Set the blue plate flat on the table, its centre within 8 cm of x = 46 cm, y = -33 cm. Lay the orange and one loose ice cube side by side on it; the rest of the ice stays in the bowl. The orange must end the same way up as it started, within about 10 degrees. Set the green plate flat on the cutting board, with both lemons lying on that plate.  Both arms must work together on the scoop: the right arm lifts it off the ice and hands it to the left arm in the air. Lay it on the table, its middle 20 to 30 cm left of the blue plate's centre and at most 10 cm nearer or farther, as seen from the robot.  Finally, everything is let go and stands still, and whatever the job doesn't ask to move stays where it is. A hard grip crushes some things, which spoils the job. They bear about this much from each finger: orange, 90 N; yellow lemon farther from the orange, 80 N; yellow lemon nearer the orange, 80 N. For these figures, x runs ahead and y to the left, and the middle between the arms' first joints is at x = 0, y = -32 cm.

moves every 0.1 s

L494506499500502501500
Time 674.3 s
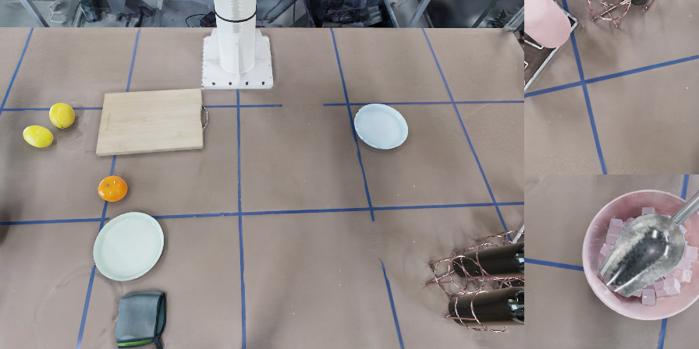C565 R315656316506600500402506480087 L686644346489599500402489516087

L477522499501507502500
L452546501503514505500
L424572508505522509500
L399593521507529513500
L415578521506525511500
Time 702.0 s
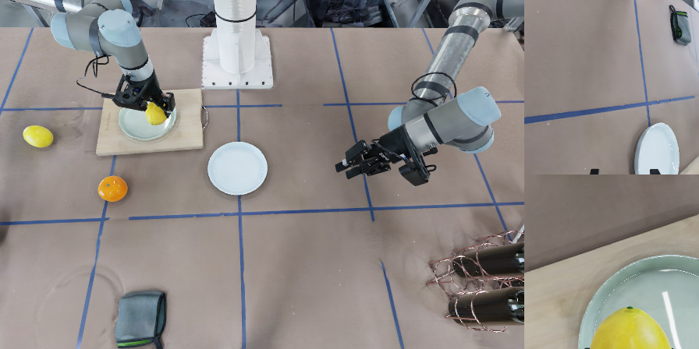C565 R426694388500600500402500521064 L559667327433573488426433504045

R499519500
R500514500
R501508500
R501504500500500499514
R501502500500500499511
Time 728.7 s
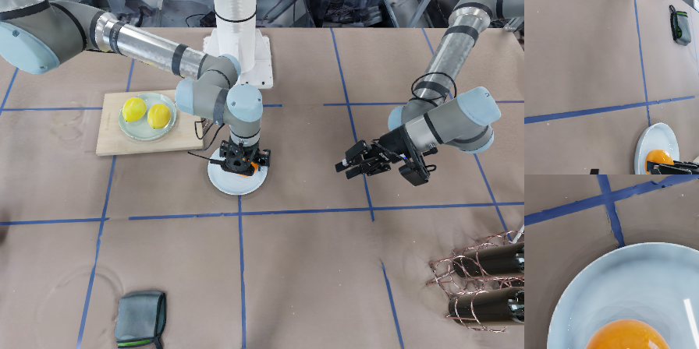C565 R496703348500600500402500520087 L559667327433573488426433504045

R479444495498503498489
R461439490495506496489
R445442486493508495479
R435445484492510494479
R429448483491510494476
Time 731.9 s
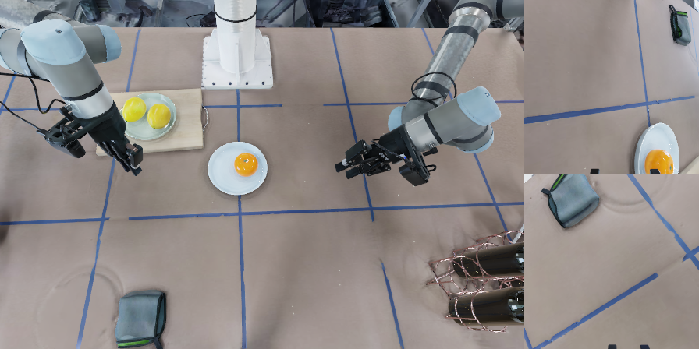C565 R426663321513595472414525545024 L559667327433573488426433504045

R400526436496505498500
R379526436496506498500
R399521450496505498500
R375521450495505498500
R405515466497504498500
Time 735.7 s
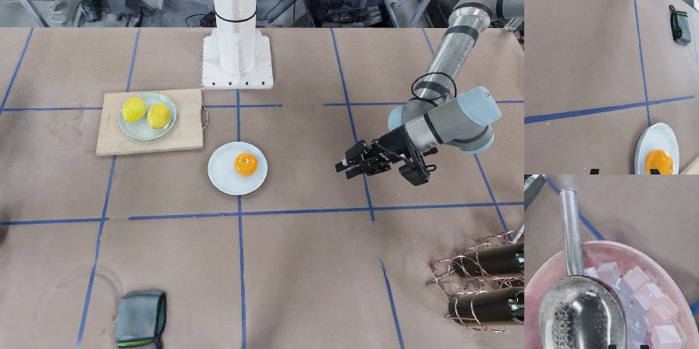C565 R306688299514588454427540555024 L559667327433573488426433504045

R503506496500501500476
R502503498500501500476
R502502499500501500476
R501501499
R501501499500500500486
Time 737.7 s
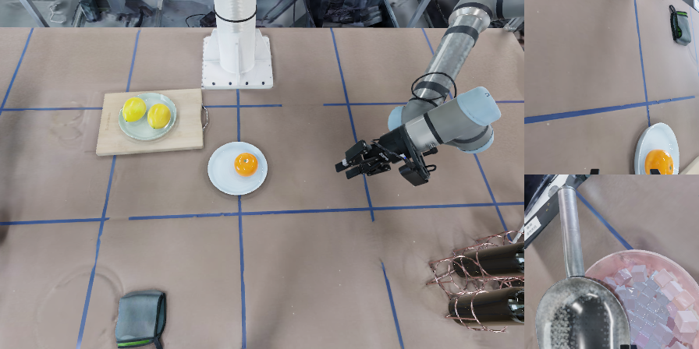C565 R312666299515588456426540554003 L559667327433573488426433504045

R544461512501493500497
R531474509500495500497
R518486506
R510493504
R505497502
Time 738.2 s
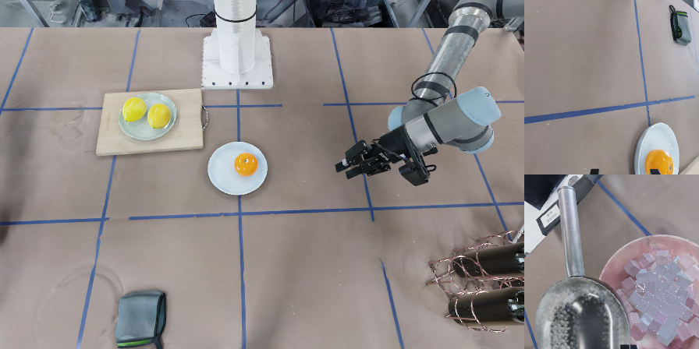C565 R321658302517588457423539550003 L559667327433573488426433504045

R502498501
R501499501
hold
R508502497
R530508485501497501497
R566518469502494503497
R613530454502490504497
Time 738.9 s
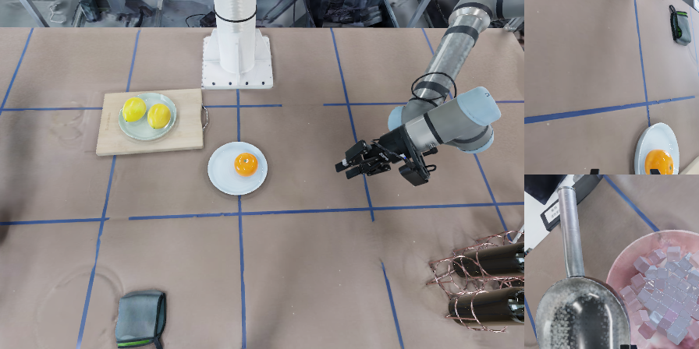C565 R328659299517589458421538548003 L559667327433573488426433504045

R601528460502491504497
R643538458502488504497
R612529471501491503497
R661539474501488503497
R628531483501491502497
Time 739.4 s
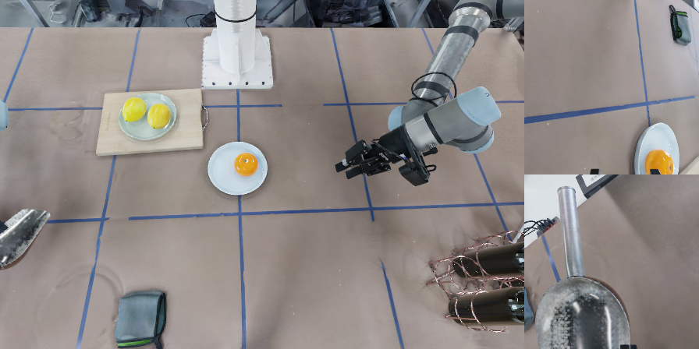C565 R366669287518590461415534540003 L559667327433573488426433504045

R598523490501493501497
R645531500501490501497
R616525503501492501497
R684535519501487501497
R650527519501490501497
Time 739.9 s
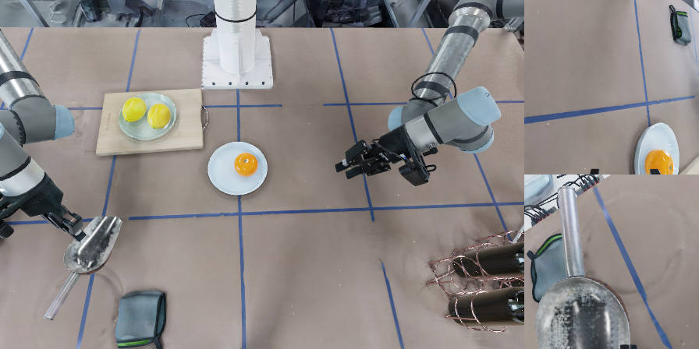C565 R406678287521591464411533532003 L559667327433573488426433504045

R615520518501492500497
R662523541501490500497
R627517535501492500497
R602513530501494500497
R651513558501490499497
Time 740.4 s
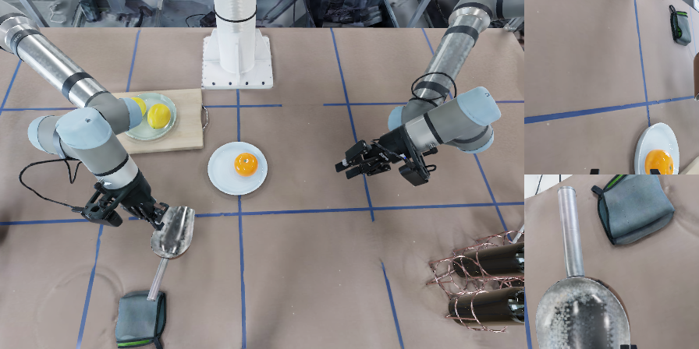C565 R446684296524591467408532523003 L559667327433573488426433504045

R620510549501492499497
R597507541501494499497
R640504571502491498497
R610502559501493498497
R589501549501495498497
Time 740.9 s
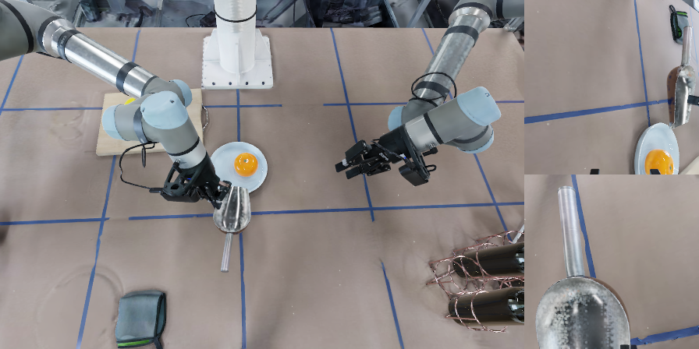C565 R482687312528591470407533516003 L559667327433573488426433504045

R623495577501492497497
R596496563501494498497
R631488594502492497497
R602489576502494497497
R616482593502493497497
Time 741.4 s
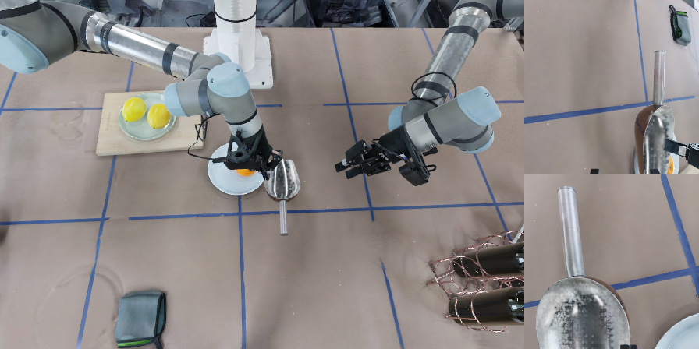C565 R515685334532591474407535510003 L559667327433573488426433504045

R585485571502495497497
R585482575502494497497
R569483563501495497497
R550487547501497498497
R532491531
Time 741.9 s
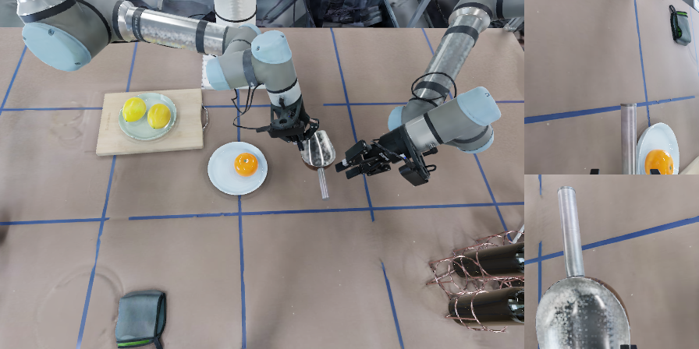C565 R538680354536591477408538505003 L559667327433573488426433504045

R518494517
R509497508
R505498504
R503499502
R502499501
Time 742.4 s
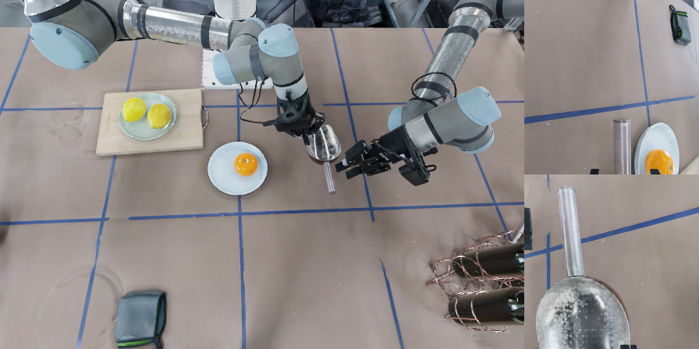C565 R541679357536590478408538505003 L559667327433573488426433504045

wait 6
L497504500
L494507499
L491510499
L489512499
L488512499
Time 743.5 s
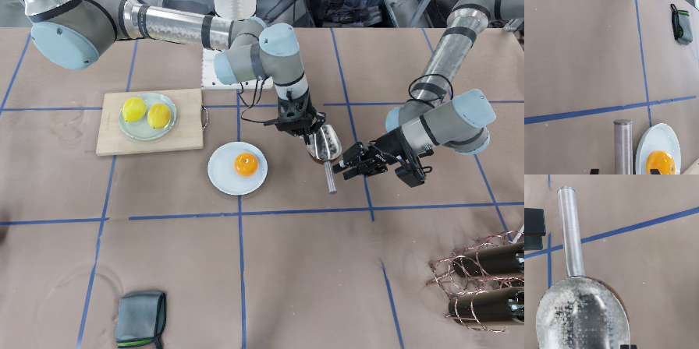C565 R542679357536590477408538505003 L558669327433574488426433504045

L488512500
L490510500501500500500
L491509500
L492508500
L492507500
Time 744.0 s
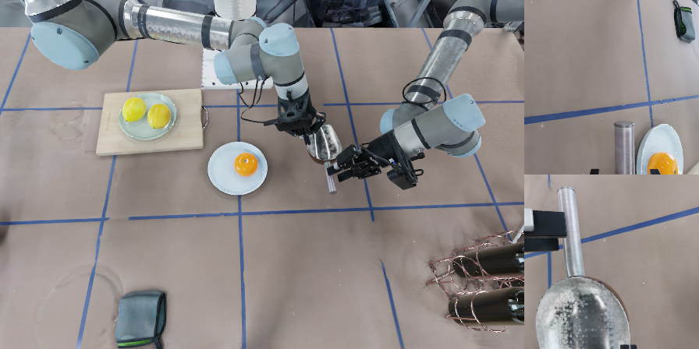C565 R542679357536590477408538505003 L555672327433574488426433504045

L493507500
L493507500
L494506500
L494506500
L495505500
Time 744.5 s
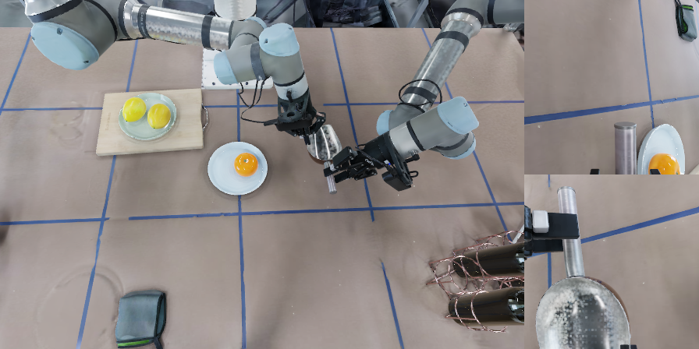C565 R542679357536590477408538505003 L553674327433574488426433504045

L495504499
L495504499
L496503499
L496503500
L496503500
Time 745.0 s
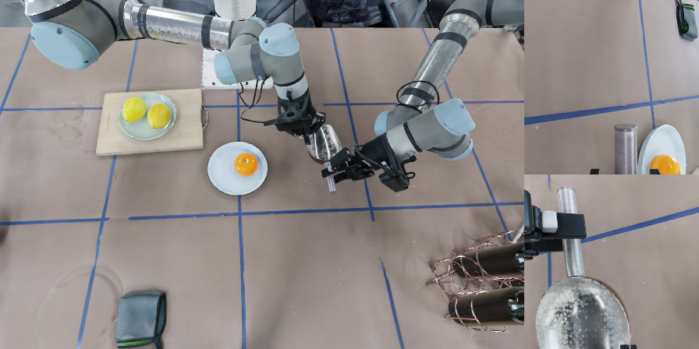C565 R542679357536590478408538505003 L552675327433574488426433504045

L496503500
L496503500
L496504500
L496504500
L496504500
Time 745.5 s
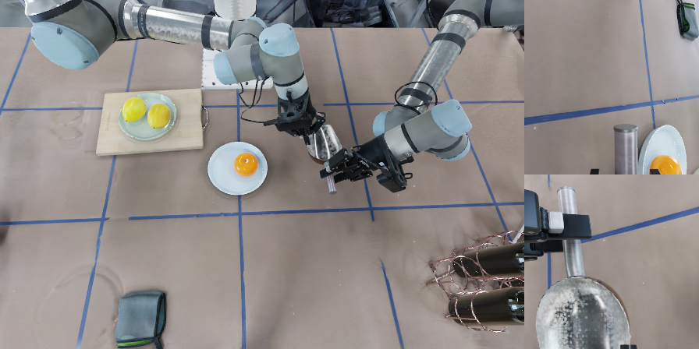C565 R542679357536590478408538505003 L551676327433574488426433504045

L496503500
L497502500
L497502500
L498501500
L499501500500500499460
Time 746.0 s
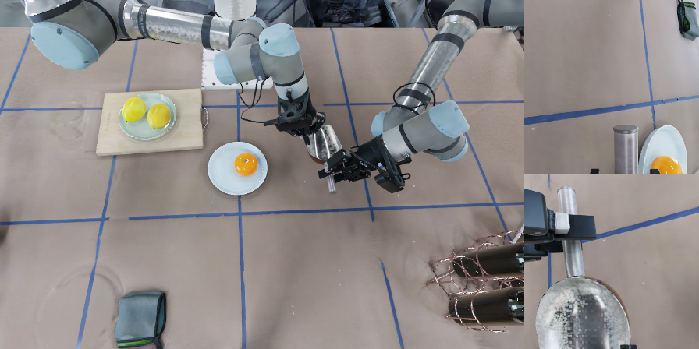C565 R542679357536590478408538505003 L550677327433574488426433504045

L499500500500500499460
L500500500500500499460
hold
L500500500500500500468
L500500500500500500481
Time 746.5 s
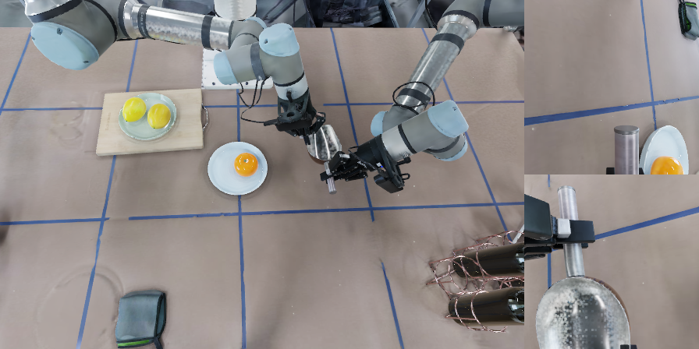C565 R542679357536590478408538505003 L550677326434574488425434504019

L500500500500500500481
L500500500500500500481
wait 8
R500500500500500500535
R500500500500500500535
R500500500500500500535
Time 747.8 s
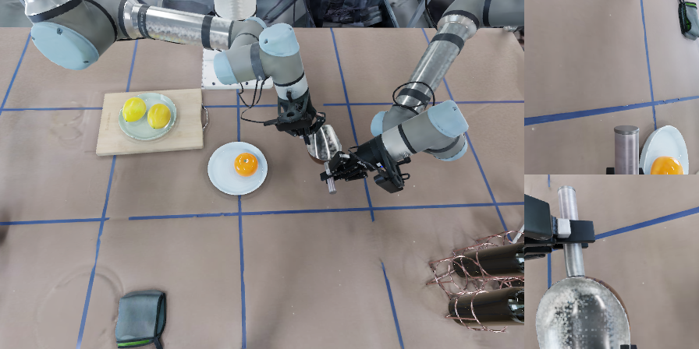C565 R542679357536590478408538505008 L550677326434574488425434504019

R500500500500500500535
R500500500500500500526
R500500500500500500512
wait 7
R497495501 L500501500
R494490501 L500503500
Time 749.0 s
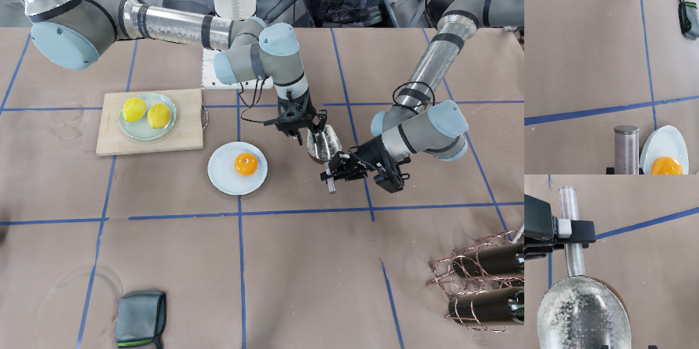C565 R542679357537590477408539505038 L550677326434574488425434504019

R491485502500501500500 L500505500
R488483502 L500506500
R487481501499502500500 L500506500
R486480502 L499506500
R486479501 L499506500
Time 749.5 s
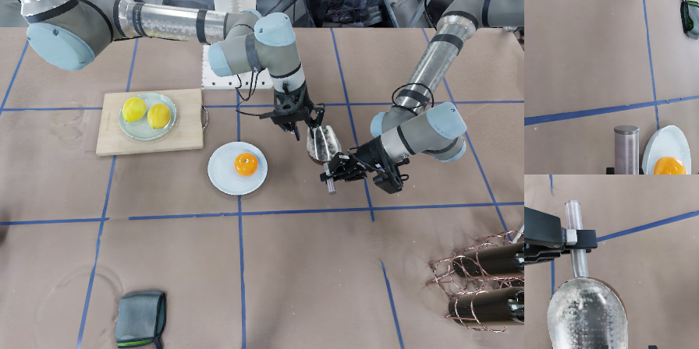C565 R539673358537590477408539506038 L550678327434574488425434504019

R486479501500502500500 L499506500
R484481499499504500500 L499506500
R483483497499506500500 L500507500
R481485495499508500500 L500507500
R480486494498508500500 L500507500
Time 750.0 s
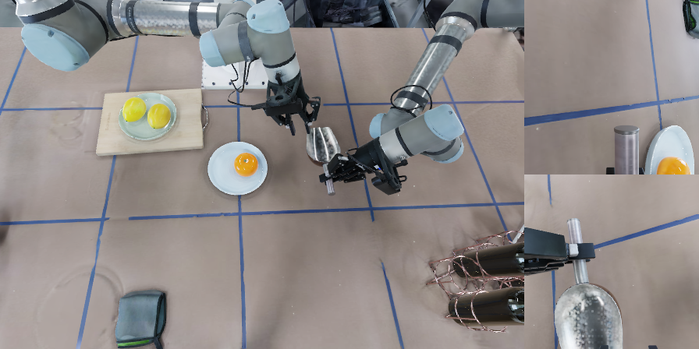C565 R534668358536590474408539510038 L551680327434574488425434504019

R479486493498509500500 L499507499
R479487493498509499500 L499506499
R479487492498509499500 L499506499
R480488493498508499500 L499506500
R480488493498508499500 L499506500
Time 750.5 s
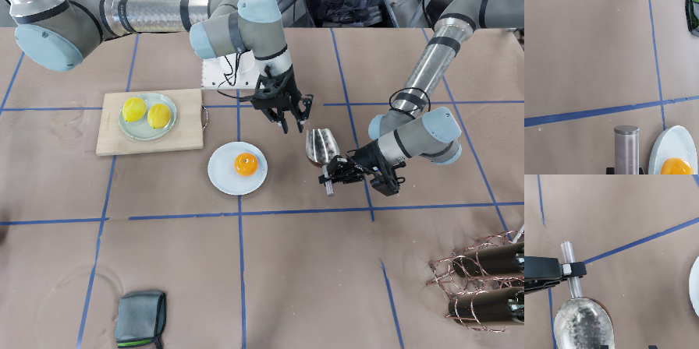C565 R528664356534589470410540517038 L550682327434574488425434504019

R480488492498508500500 L499506500
R480488492498509500500 L499506500
R479487492498509500500 L500506499
R479487492498509499500 L500506499
R478487492498509499500 L500507499
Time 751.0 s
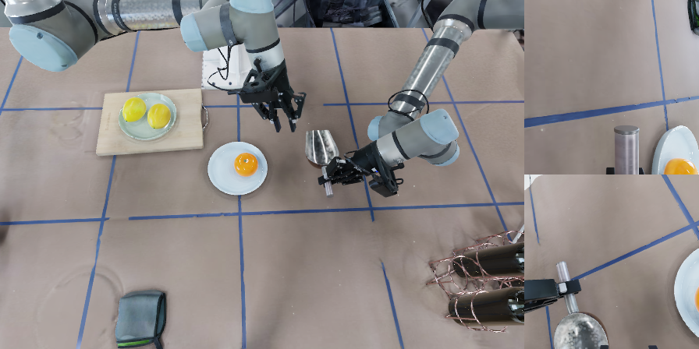C565 R523660354532588465412541524038 L551684327434574488425434504019

R478487492498509499500 L499507500
R480488492499508499500 L499506500
R480488492499508499500 L499506500
R480488492499508500500 L499506500
R479488492498509500500 L499506500
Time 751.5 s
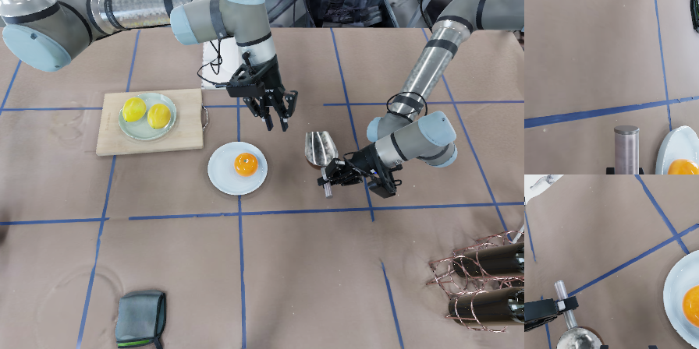C565 R517656352530587461415542531038 L550686327434574488425434504019

R479487492498509500500 L499507499
R478487492498509499500 L499507499
R478487492498509499500 L499507499
R478487492498509499500 L500506500
R480488493498509499500 L500506500
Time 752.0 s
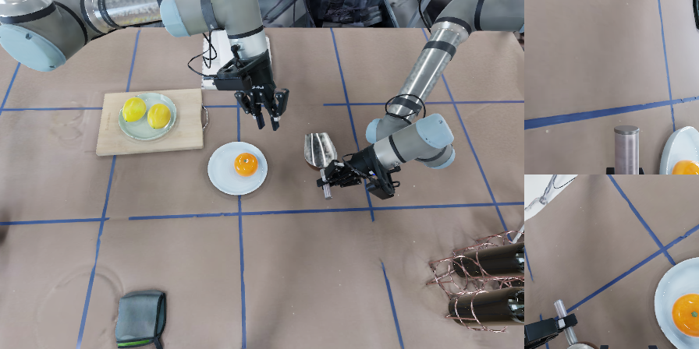C565 R511652350527586457418544537038 L550688327434574488425434504019

R480488493498509500500 L500506500
R480488493498509500500 L499506500
R479487492498509500500 L499506500
R479487492498508499500 L499506499
R478487492498508499500 L499506499
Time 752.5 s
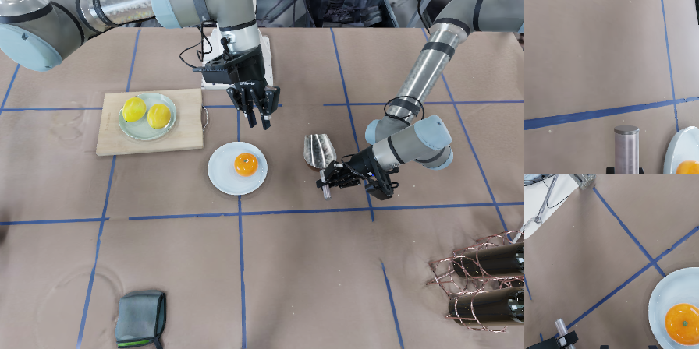C565 R505648348523585453422545544038 L550690327434574488425434504019

R478487492498509499500 L499507499
R478487492498509499500 L499507500
R480488493498509499500 L499506500
R480488493498508500500 L500506500
R480488493498508500500 L500506500
